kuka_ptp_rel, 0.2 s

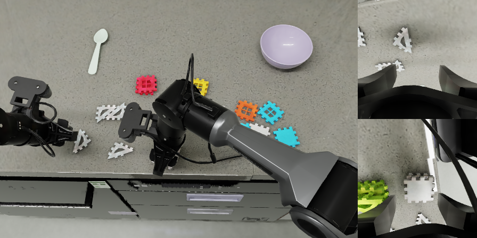R joints 51 114 -97 3 69 -26, 262 45 66, -1 16 -99, -97 23 5, 65. L joints 3 73 -49 -7 47 18, 288 299 90, 43 -13 -89, 20 98 -5, 62. Camera 4 -5 715, 45 4 -89, 2 -100 -3

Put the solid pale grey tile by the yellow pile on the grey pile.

R: PTP_REL {A1 -5.73, A2 -0.36, A3 -0.30, A4 0.66, A5 0.03, A6 -4.52}
R: GRIP(65.9)
L: GRIP(62.3)
